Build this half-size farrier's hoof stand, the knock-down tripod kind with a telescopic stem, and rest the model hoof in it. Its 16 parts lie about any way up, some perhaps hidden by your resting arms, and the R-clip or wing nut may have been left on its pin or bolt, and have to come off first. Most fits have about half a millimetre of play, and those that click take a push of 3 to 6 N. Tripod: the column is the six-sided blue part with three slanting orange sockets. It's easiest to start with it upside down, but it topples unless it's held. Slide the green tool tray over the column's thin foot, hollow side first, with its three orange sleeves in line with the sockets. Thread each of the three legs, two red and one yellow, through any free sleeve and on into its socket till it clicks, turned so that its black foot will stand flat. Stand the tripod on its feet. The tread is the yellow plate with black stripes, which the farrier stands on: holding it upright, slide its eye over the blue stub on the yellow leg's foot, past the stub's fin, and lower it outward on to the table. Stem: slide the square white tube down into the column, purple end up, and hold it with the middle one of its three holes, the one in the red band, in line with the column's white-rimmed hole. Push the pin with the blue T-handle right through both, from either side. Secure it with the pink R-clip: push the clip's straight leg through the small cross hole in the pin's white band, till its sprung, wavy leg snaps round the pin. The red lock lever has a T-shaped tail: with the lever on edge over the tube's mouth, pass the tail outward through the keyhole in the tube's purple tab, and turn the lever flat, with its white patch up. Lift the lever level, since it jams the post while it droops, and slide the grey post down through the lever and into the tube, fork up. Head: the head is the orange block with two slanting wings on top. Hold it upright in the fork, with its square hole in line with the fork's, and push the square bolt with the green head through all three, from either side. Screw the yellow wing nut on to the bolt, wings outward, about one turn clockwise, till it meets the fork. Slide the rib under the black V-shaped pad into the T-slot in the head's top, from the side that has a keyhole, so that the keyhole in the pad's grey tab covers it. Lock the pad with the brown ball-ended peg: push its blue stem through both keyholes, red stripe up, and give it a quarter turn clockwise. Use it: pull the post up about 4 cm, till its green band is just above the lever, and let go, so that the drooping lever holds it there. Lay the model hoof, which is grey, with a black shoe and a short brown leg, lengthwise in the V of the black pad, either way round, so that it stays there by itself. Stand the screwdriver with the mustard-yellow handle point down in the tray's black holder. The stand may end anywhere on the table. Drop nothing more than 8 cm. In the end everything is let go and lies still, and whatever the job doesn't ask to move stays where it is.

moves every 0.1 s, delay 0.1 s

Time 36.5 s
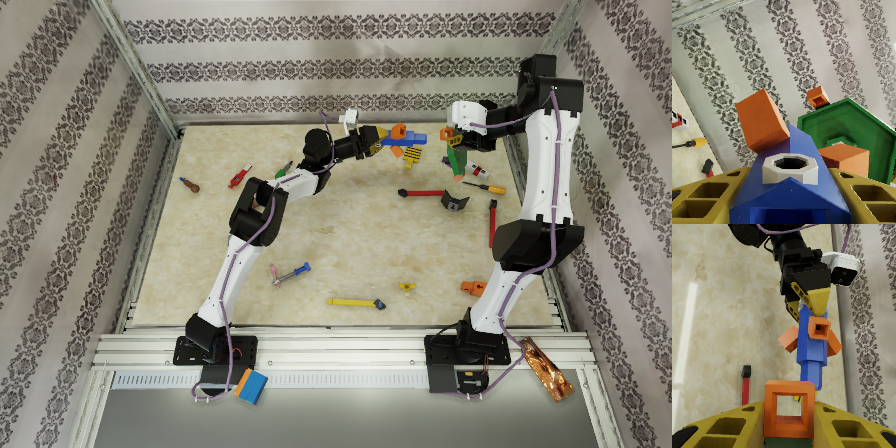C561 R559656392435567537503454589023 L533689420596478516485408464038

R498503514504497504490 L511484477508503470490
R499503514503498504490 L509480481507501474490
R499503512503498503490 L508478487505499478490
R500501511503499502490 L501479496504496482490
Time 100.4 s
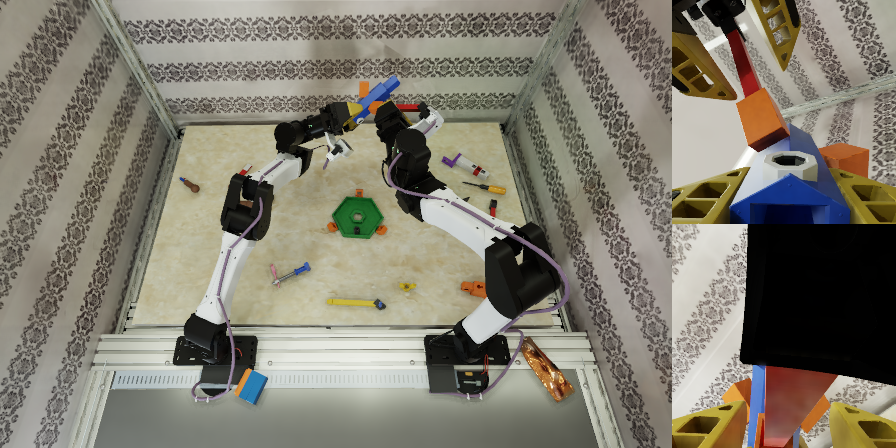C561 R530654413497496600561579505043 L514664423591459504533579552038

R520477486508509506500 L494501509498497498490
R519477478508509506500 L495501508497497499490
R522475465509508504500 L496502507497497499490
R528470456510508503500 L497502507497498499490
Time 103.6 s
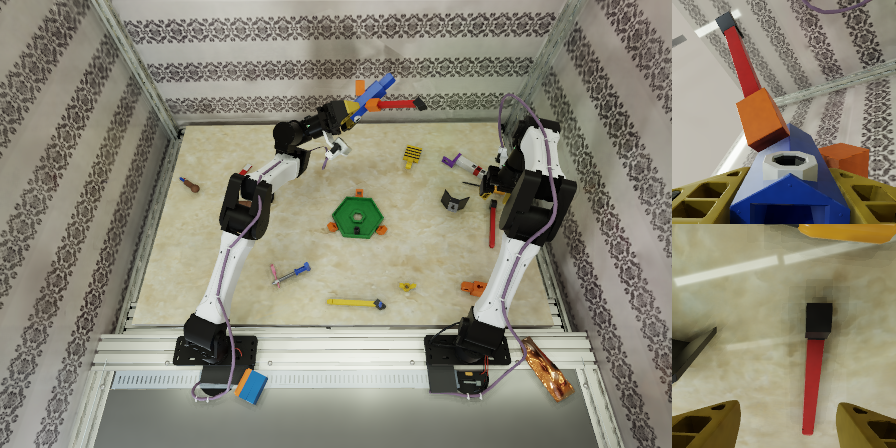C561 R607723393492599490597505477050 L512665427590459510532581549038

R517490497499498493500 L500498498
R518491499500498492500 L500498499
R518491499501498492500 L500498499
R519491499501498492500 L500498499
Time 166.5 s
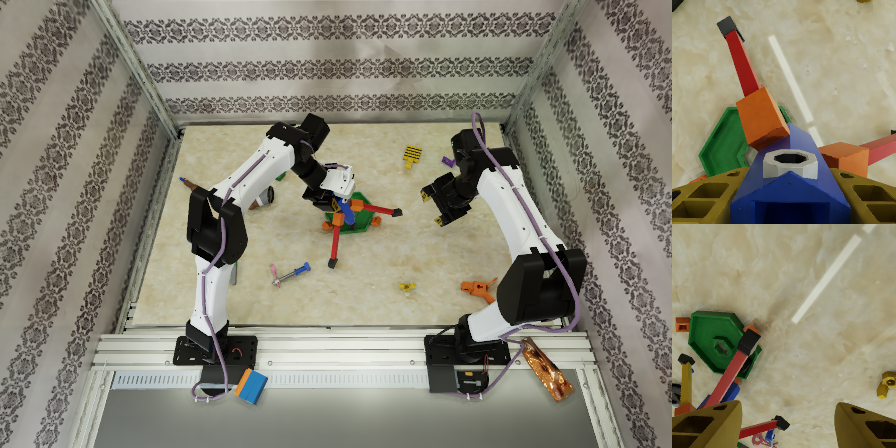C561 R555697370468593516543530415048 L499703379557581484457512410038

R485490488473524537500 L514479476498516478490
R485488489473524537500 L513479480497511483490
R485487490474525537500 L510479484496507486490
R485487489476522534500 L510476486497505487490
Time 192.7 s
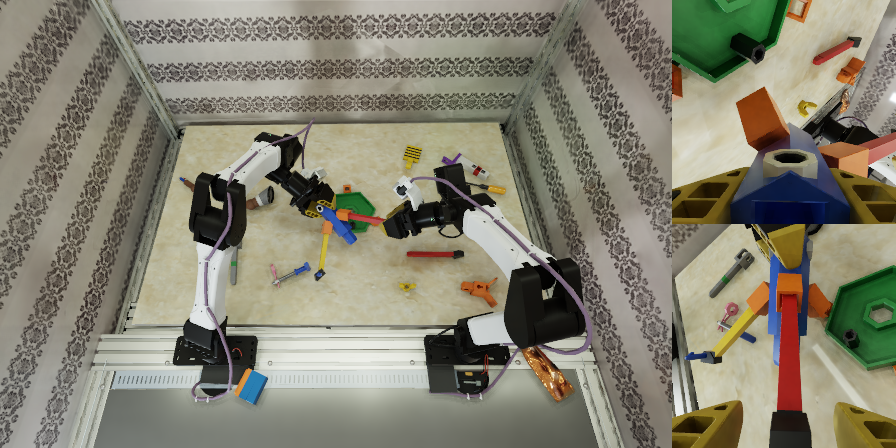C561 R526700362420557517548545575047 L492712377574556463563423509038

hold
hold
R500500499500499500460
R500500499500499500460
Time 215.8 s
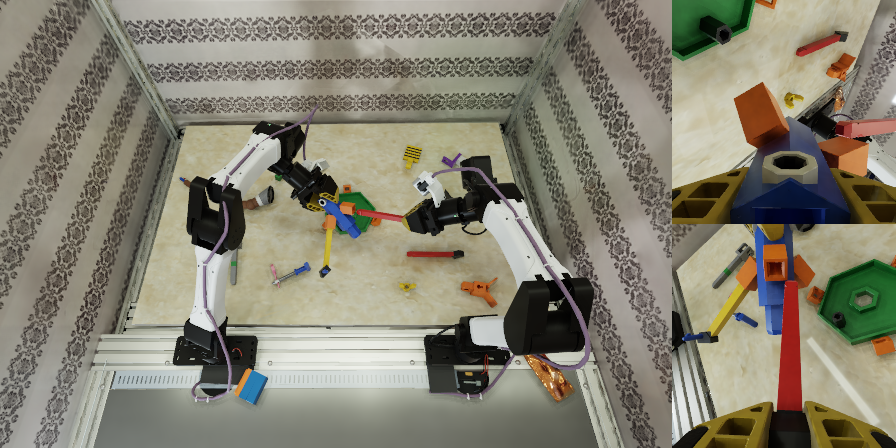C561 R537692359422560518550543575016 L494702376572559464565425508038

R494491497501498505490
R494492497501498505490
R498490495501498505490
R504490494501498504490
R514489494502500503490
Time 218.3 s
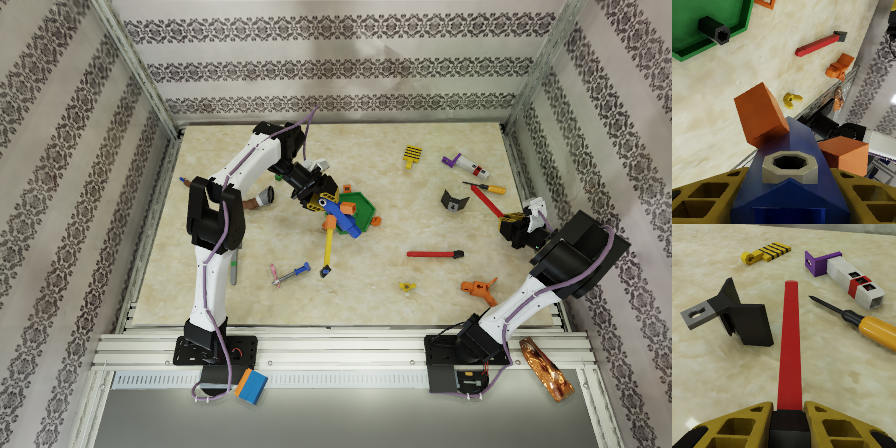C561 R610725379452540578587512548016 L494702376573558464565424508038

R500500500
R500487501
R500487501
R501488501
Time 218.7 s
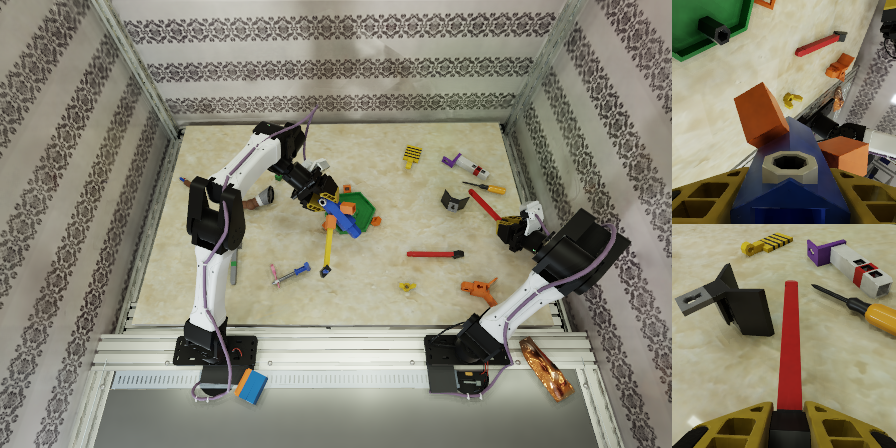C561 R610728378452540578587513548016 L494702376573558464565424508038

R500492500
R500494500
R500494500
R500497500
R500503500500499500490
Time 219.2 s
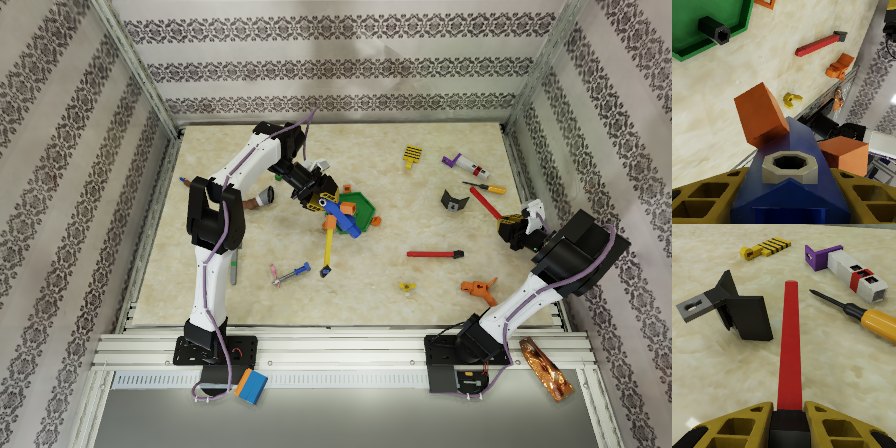C561 R610726379452540578587512547016 L494702376573558464565424508038

R499508499
R499508499
R499507499
R499507499
R499507499
R499507499
R499507499
R499507499
R499506499
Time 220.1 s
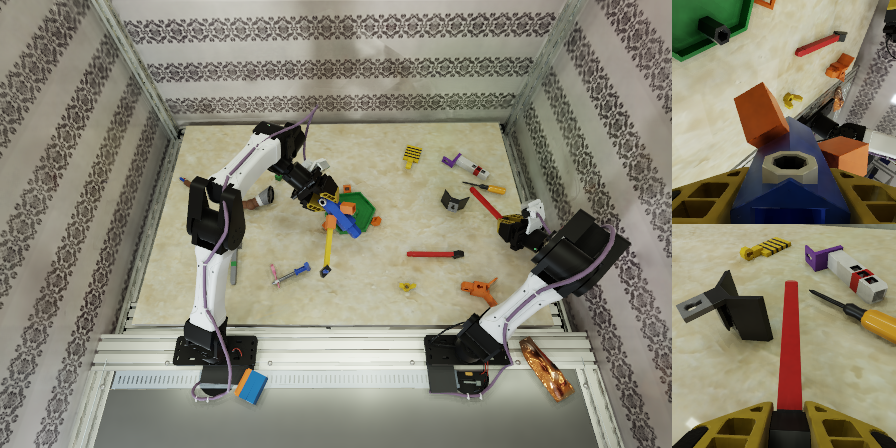C561 R610727379452540578587512547016 L494702376573558464565424508038

R500503500
hold
hold
hold
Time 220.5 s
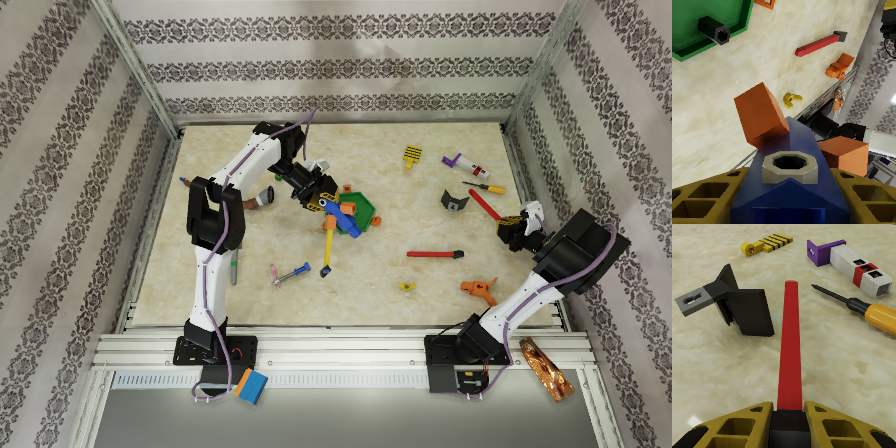C561 R610728378451540578587513548016 L494702376573558464565424508038

R499498498
R497496495
R493491489500501500490
R489486483500502500490
R483472484500507501490
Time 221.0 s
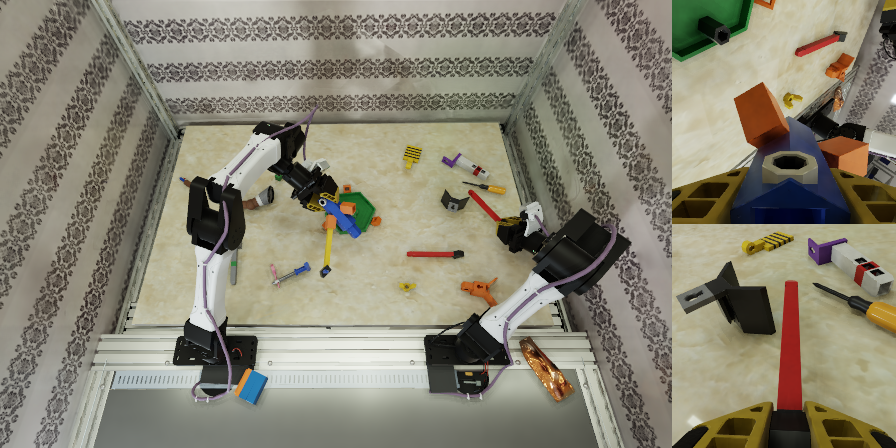C561 R609728377451541577587513548016 L494702376573558464565424508038

R481459491502511500490
R491468494502513499490
R506484497503514497490
R520507492502515495490
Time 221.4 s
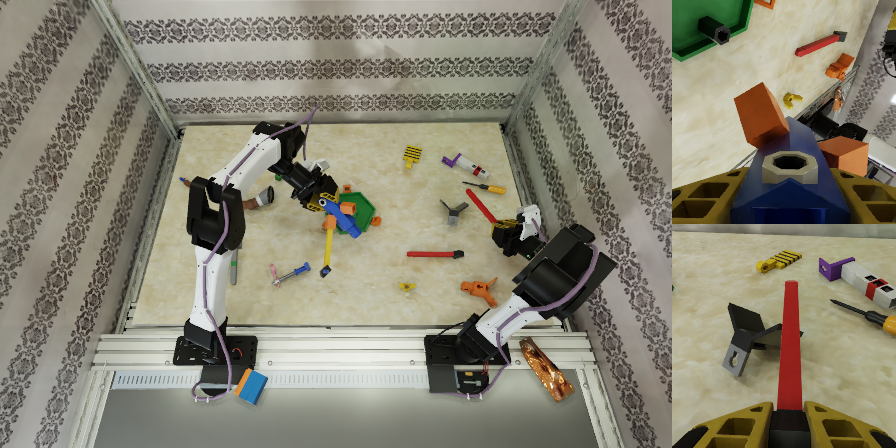C561 R603720372456538581590514541016 L494702376573558464565424508038

R527521486501515493490
R531523484502514491490
R529525486502511489490
R523523487502509489490
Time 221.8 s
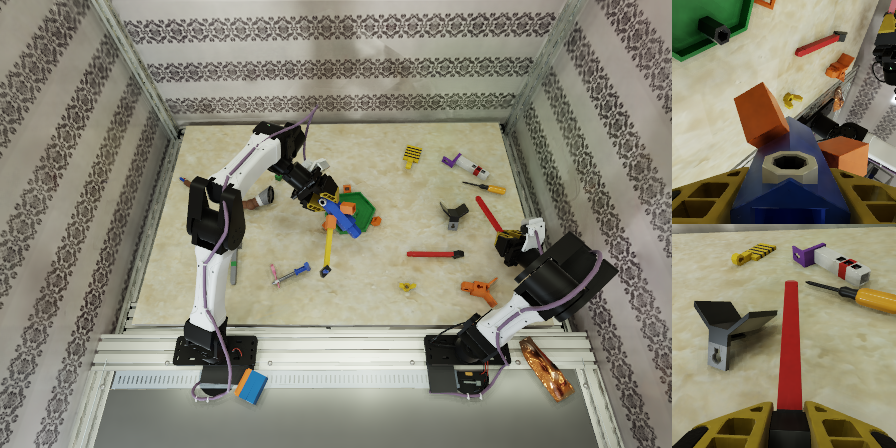C561 R608726366467538586594515530016 L494702376573558464565424508038

R519519488503507488490
R517514491503506488490
R514512494502504488490
R511510497502503490490
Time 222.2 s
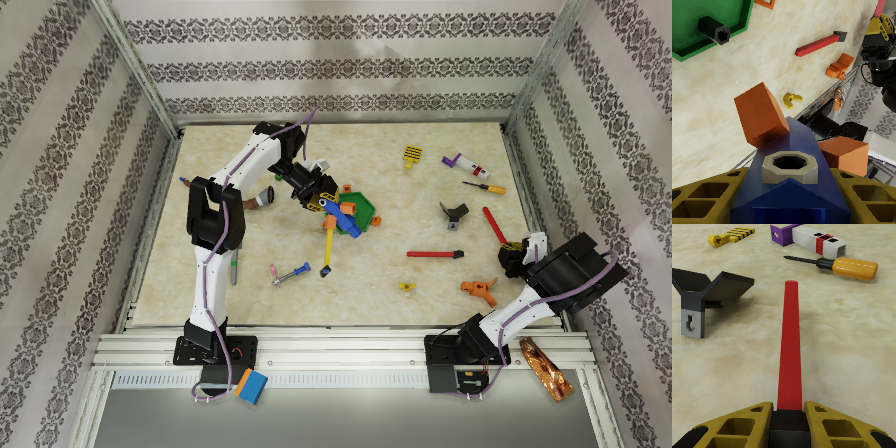C561 R611732362474538589597511524016 L494702376573558464565424508038

R509510498501502491490
R508510497501503492490
R507508498501503493490
R506507499501502493490
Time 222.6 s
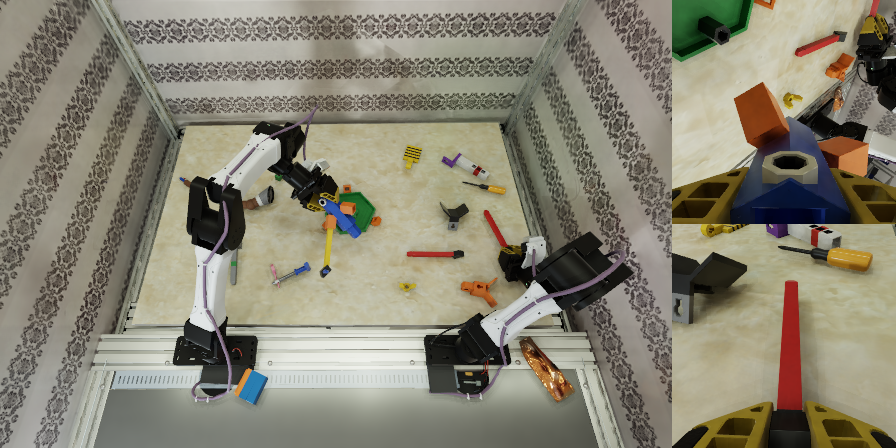C561 R612736361476538589597508523016 L494702376573558464565424508038

R506507500500502494490
R506506500500502494490
R506505500500502494490
R506503500500502494490
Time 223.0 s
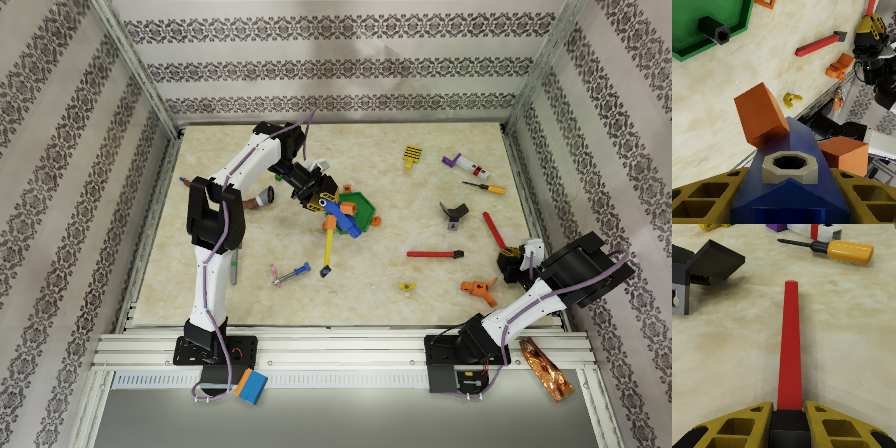C561 R613738361476538589597507523016 L494702376573558464565424508038

R505502500500502495490
R505502500500502495490
R505502500500502495490
R504502499499502496490
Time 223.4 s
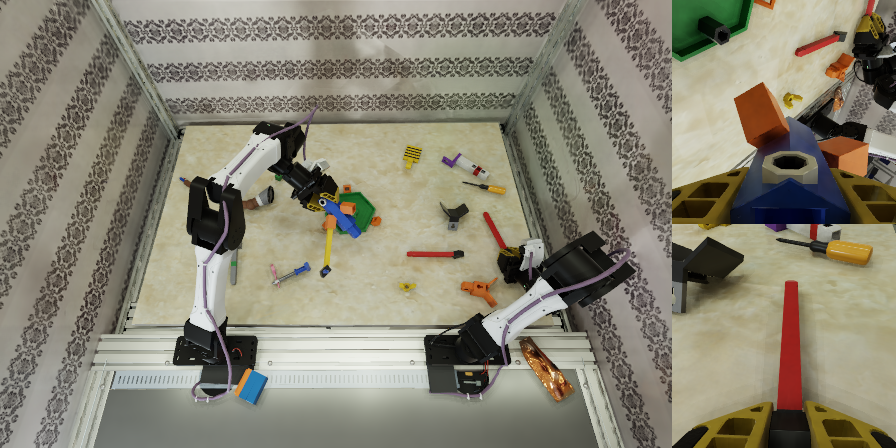C561 R613738361477538590597505523016 L494702376573558464565424508038

R504501499499502496490
R504501500499502497490
R503500500
R503500500
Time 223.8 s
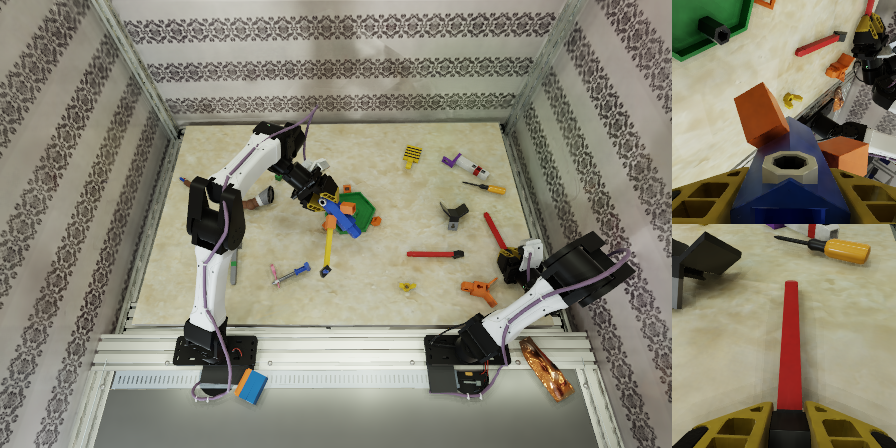C561 R613739361479539590597503522016 L494702376573558464565424508038

hold
hold
hold
R501500500499501500514 L497499498498497501490
R501500500499501500510 L493499495496494502490
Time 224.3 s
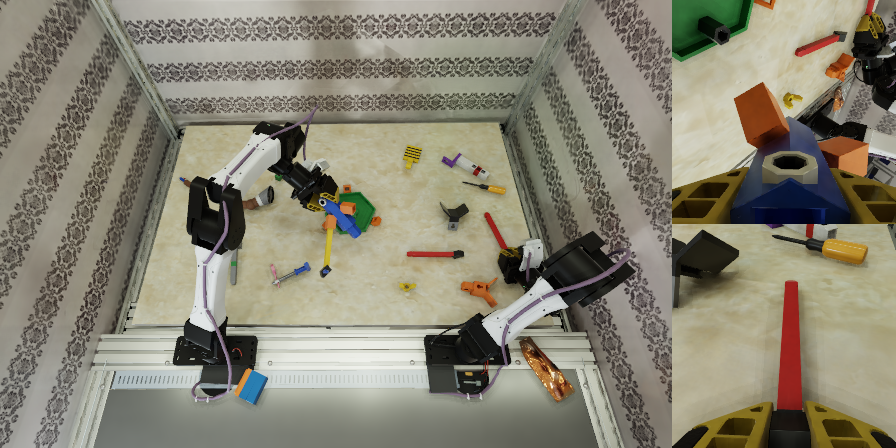C561 R614739361479539590598502522016 L494702376573558464565425509038

R501496500499500500508 L483498488492487504490
R499490500 L475490484490481506490
R497478500 L467482480489474508490
R494469500500499503500 L460480483488468509490
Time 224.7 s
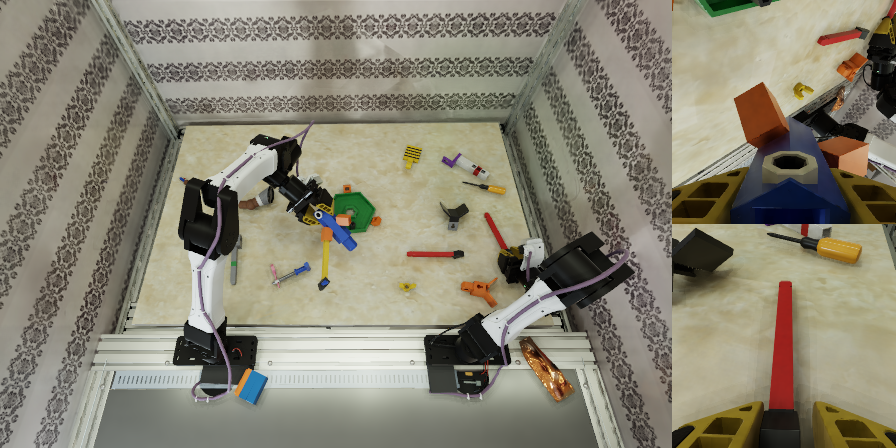C561 R615737361481540590598500521026 L490706368572558463568432527038

R486467498498498505523 L456485483485464511490
R477470495496498507523 L456491484483463513490
R463479490492497511513 L456496484482463515490
R449485486488497514500 L455499482481464516490
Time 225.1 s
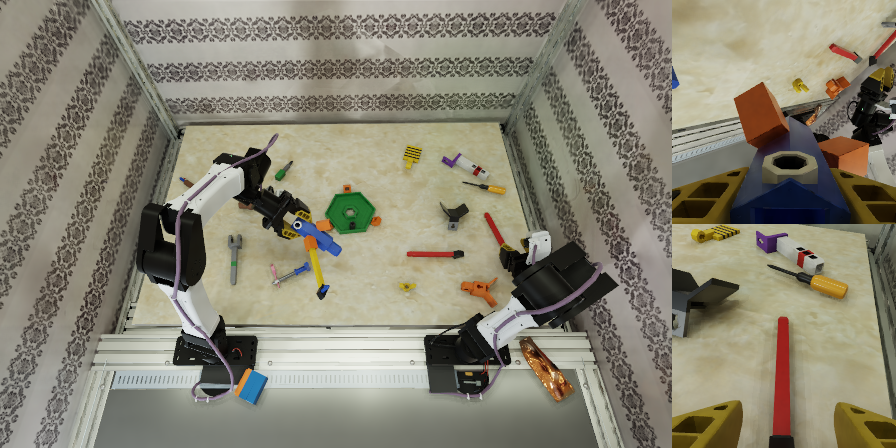C561 R613725361484539590598494520048 L477702359577560477560447560038

R438491481485497517500 L453500481480463517490
R435494478483498519500 L452501480479463517490
R436495476482498519500 L452502477478463517490
R436495476481499519500 L451504473476464518490
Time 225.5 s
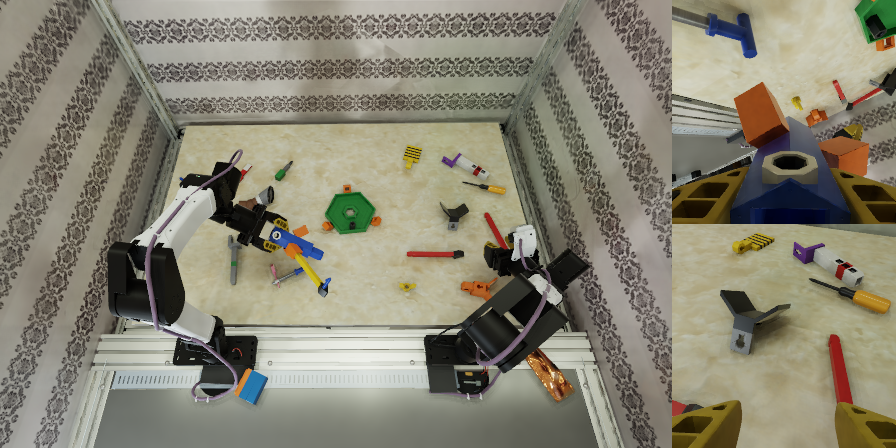C561 R598717357478545587597499525048 L464701351575566491538469587038

R436496475480500520500 L450505468473464518490
R436497474478501520500 L449505464472464518490
R439498473477502519500 L453506465473467516490
R442498473476503518500 L458506465474471515490
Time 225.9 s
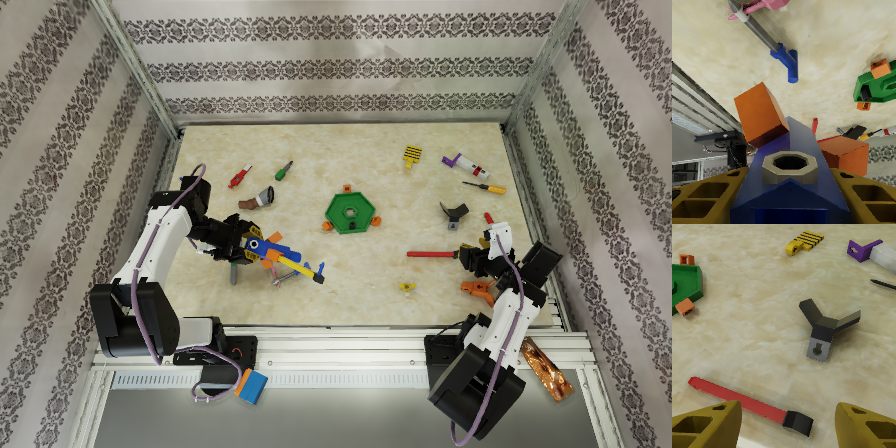C561 R578711353469551580595510530048 L450700345567574503506491599038

R447492475477505515500 L469506471479479512490
R452486477478506513500 L477506475483486510490
R457481480481509511500 L485505481488492508490
R461479482482511510500 L489504485491495506490
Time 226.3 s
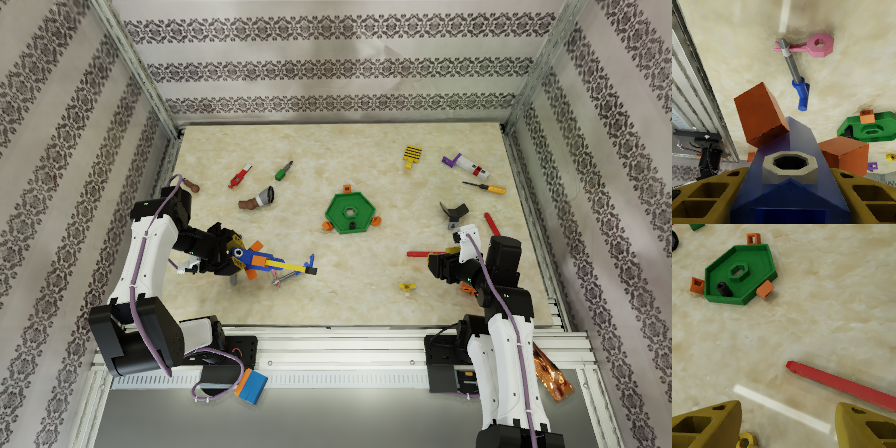C561 R557709344456560566590527535048 L443701340561579504485507599038

R462477485484512509500 L491503488494497506490
R464475489486514508500 L492503489495498505490
R462475492486514508500 L492503490495499505490
R461475493487514507500 L492503490495499505490
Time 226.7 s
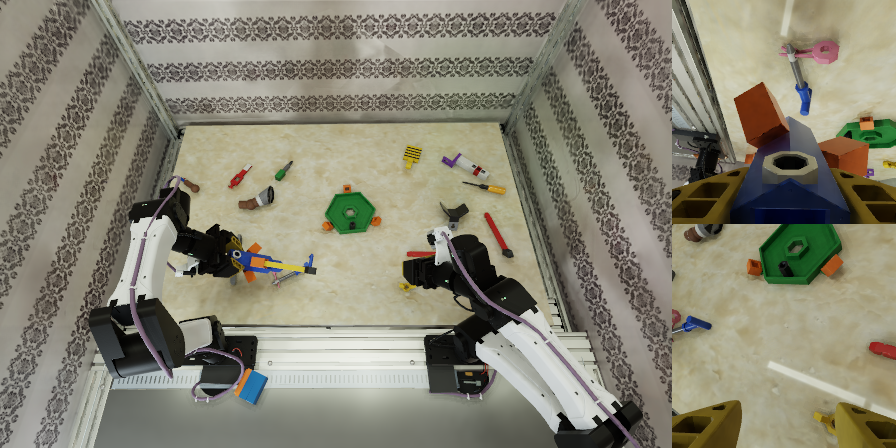C561 R539703336448567554586539534048 L442701339560580503482509598038

R459473495488513508500 L493503491496499504490
R456471495489512508500 L495502494497499503490
R454470495489510509500 L498501496
R451469493490508510500
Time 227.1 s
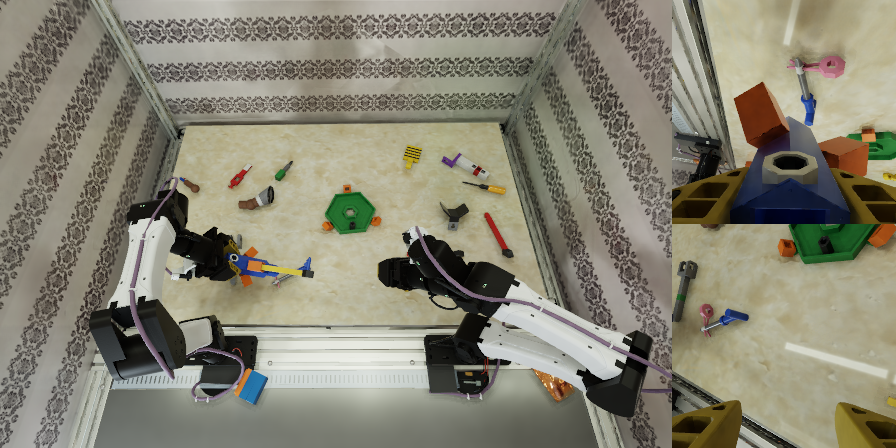C561 R525698332448572545585546524048 L440702336557582501481512597038

R448468491490507511500
R445467490490506511500
R443466490490505512500
R442466490490504512500
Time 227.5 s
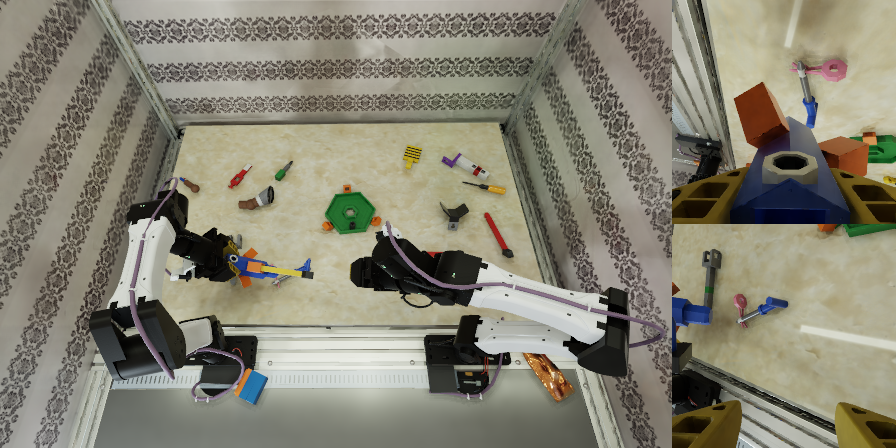C561 R509693327446576536584552516048 L440702336556583501480513597038

R448470490492503511500
R453473490492502511500
R465478492494502509500
R473481494496501508500
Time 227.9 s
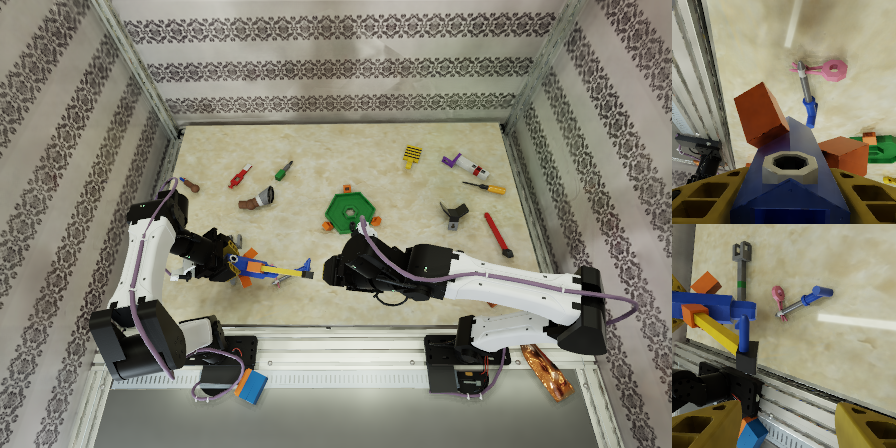C561 R496687324442575531581558509048 L440702336556583501480513597038

R481485495497500507500
R485486497499499506500
R486487497499499506500
R486487497499499505500
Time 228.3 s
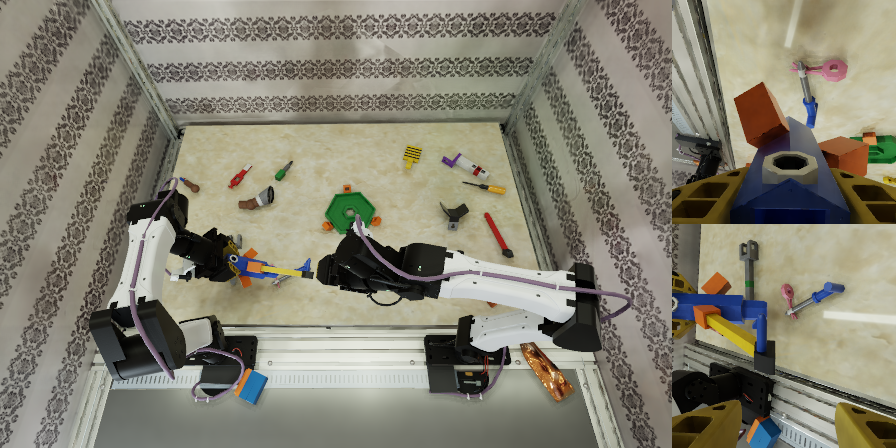C561 R493686324441575531580560507048 L440702336556583501480513597038

R486487497499499505500
R486487497500499505500
R489490497500499505500
R493494498500499503500
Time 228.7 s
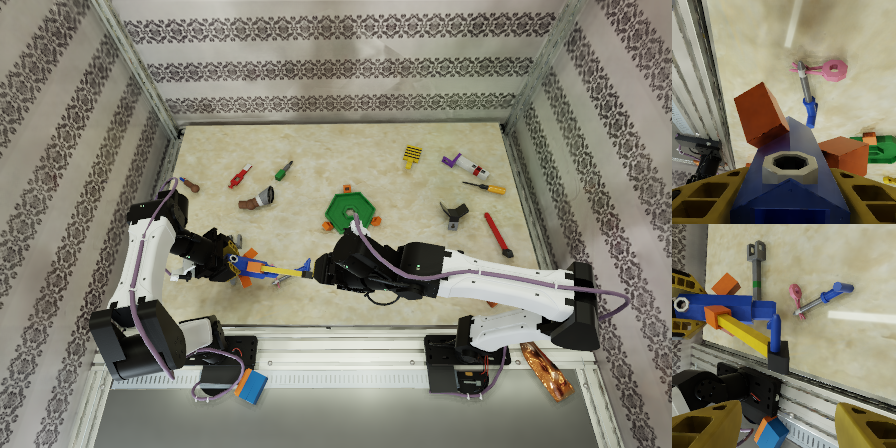C561 R491684323439573530578562507048 L440702336556583501480513597038

R497497500
R498498500
hold
hold
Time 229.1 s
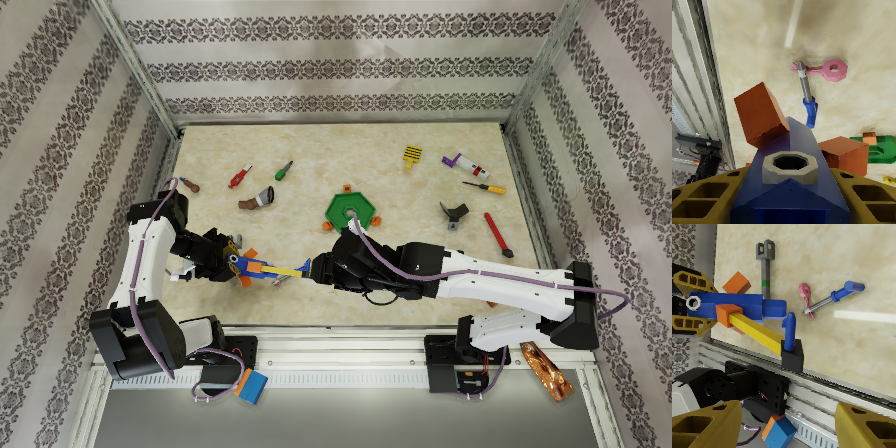C561 R490683323438572530577564507048 L440702336556583501480513597038

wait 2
R499503501
R497506501500500501500
R494510502
R493514502500501502500
R494519502
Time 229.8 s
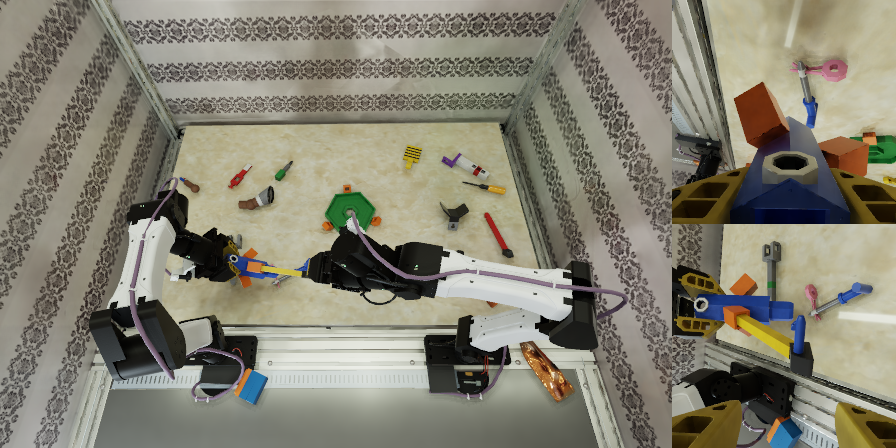C561 R488682324436570530575566508048 L440702336556583501480513597038

R497522501
R499518501
R499517501
R499517502500501499500
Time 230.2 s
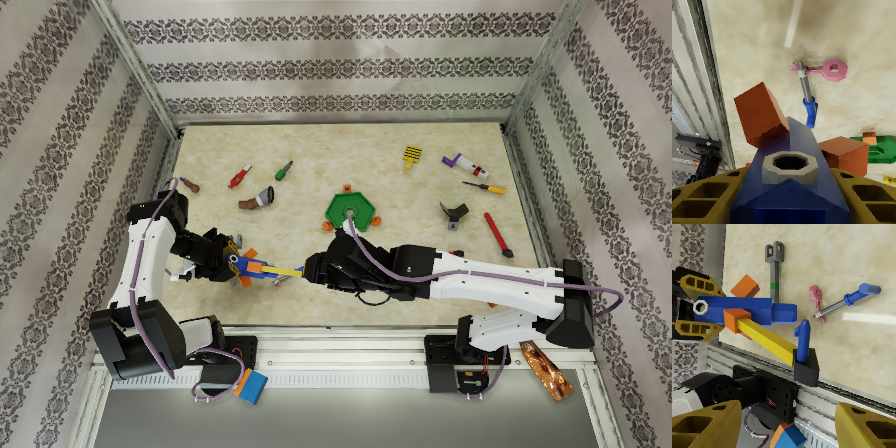C561 R486685324434569531574567507048 L440702336556583501480513597038

R499520503
R501520503499501497500
R502516502499501497500
R503514502
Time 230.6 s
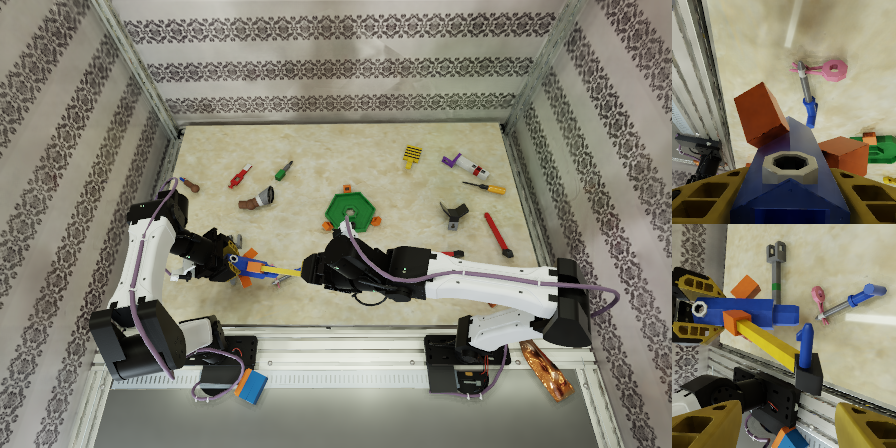C561 R484686325434569531573567507048 L440702336556583501480513597038

R504513501
R505513502
R505513501
R505512501
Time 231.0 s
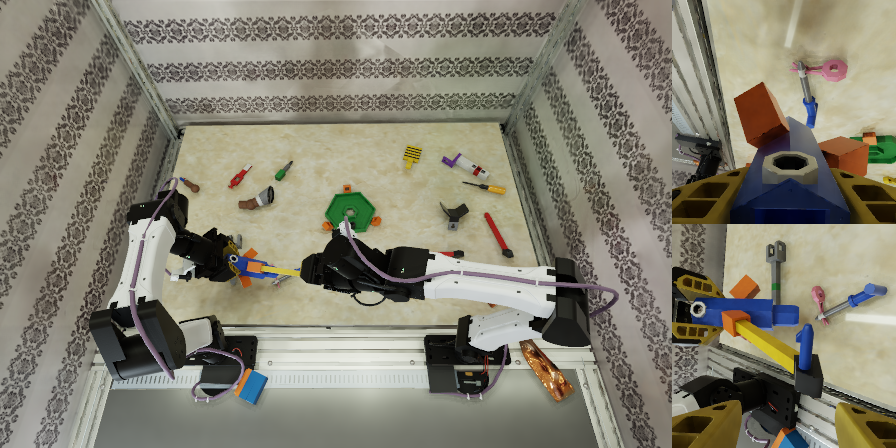C561 R484687325434569531574567507048 L440702336556583501480513597038

R503508500
R502504500
hold
hold
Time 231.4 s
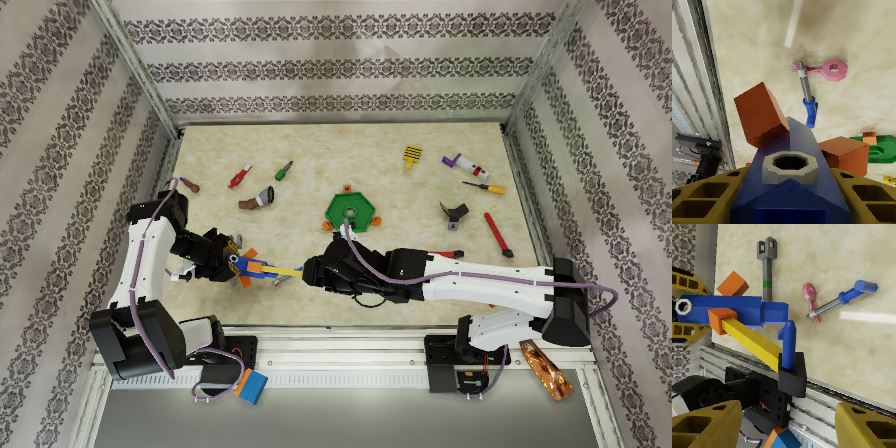C561 R485690324436570530575566507048 L440702336556583501480513597038

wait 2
R499501501
R498502502
R495506503
R493508504
R493508504
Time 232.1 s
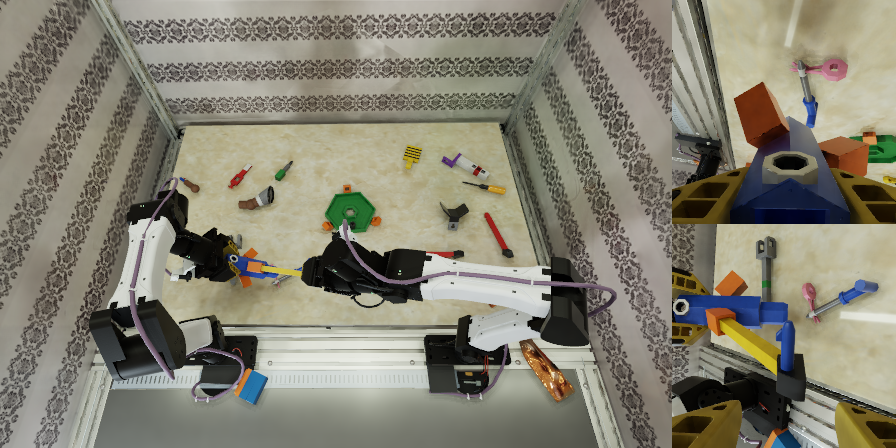C561 R484691325436571530575566506048 L440702336556583501480513597038

R493506505
R493504504
R493504504
R494504504
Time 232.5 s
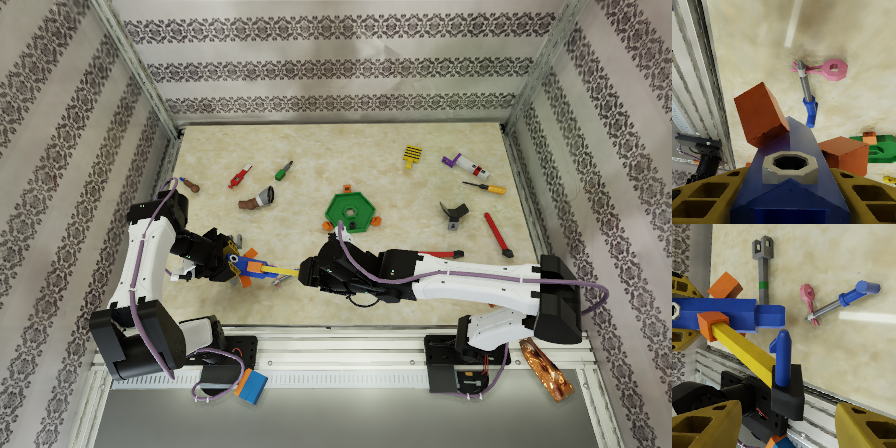C561 R482693326436571530575565506048 L440702336556583501480513597038

R494504504
R495504504
R496502502
R498501501
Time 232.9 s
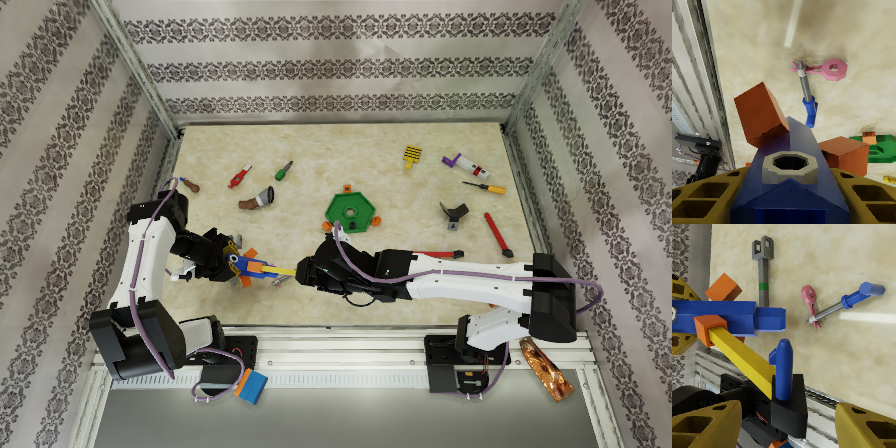C561 R481695327436571530575566506048 L440702336556583501480513597038

hold
hold
hold
hold
R500500501501500500460
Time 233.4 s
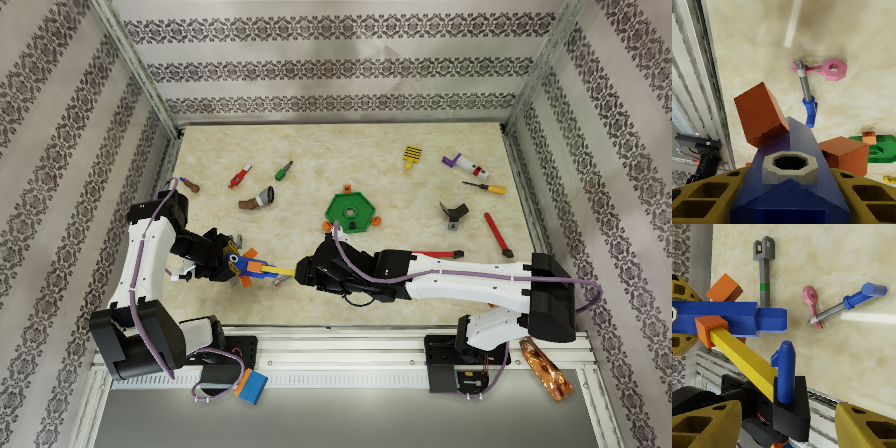C561 R480695327436570530575566506048 L440702336556583501480513597038

R500501501501500500460
R500501501501500500471
R500500501501500500485
R500500500501500500485
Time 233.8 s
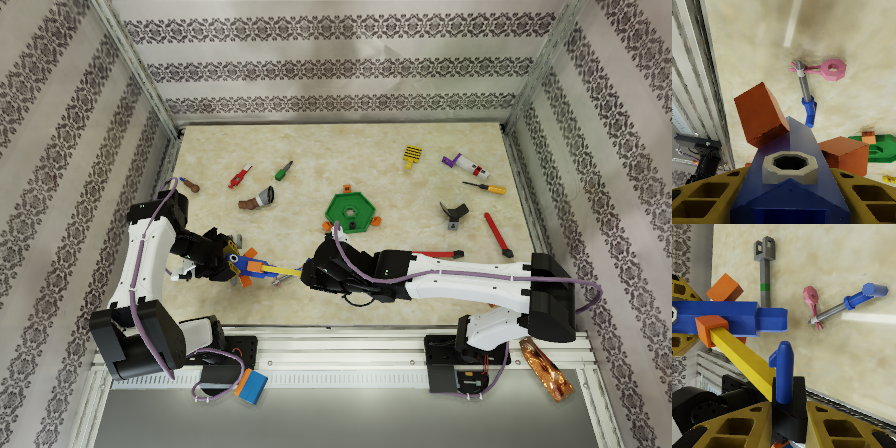C561 R480695327435570531575566506017 L440702336556583501480512597038

R500500500500500500485
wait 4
R505501500500500497490 L496499502501500502490
R509503500500501495490 L493498504502500504490
R514504500499501492490 L490498505502500507490
R518506500499502490490 L486497508503500509490
R523506500499502488490 L482496510504500511490
R527507500499502485490 L479495512505500513490
R529504499498503484490 L478494512505499514490
R531503498498503483490 L476495512505499515490
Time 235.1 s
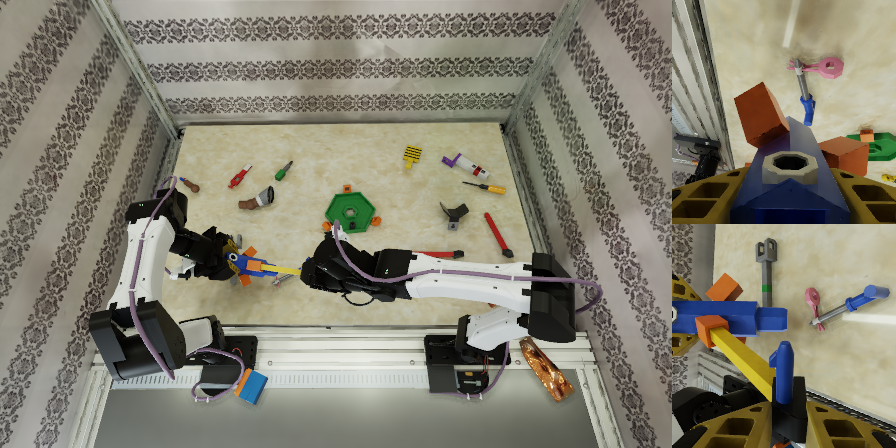C561 R480694327435570531575566506017 L440700337556583502480512597038

R534508497498503482490 L475498513505499515490
R535513497498503481490 L473501514505499516490
R535517498498503482490 L474502514505499515490
R537522499498504482490 L473503515506499516490
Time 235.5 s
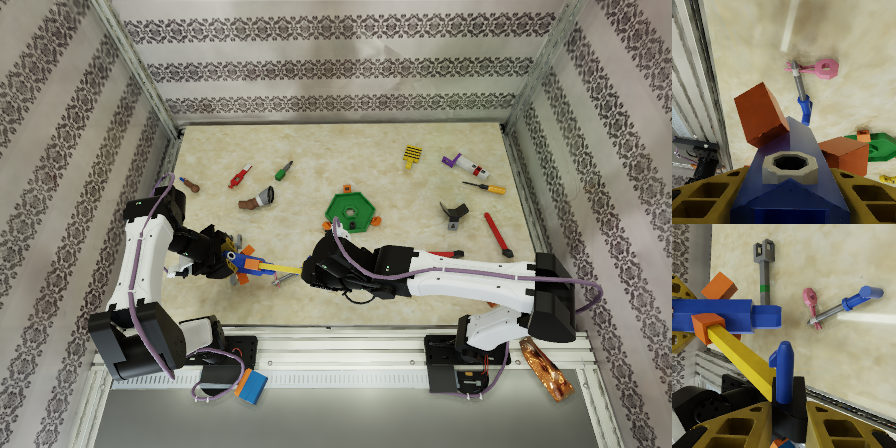C561 R481692327437572531576564506017 L439699337554584502480510597038

R539526499498504481490 L471503516506499517490
R541530500498504480490 L470504517506499518490
R543530499498504479490 L468504518507498519490
R546531499497504478490 L466505519507498520490
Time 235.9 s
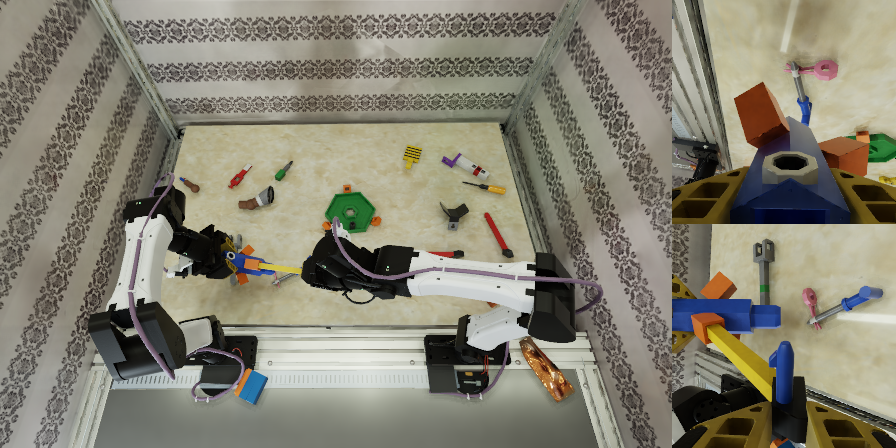C561 R481692327437572531576564506017 L438700337553585502480510597038

R546523497497504480490 L472503517506499517490
R545516496498504482490 L477501515505499514490
R545513495498504485490 L481500512505499511490
R537507496499503490490 L490496508503500505490
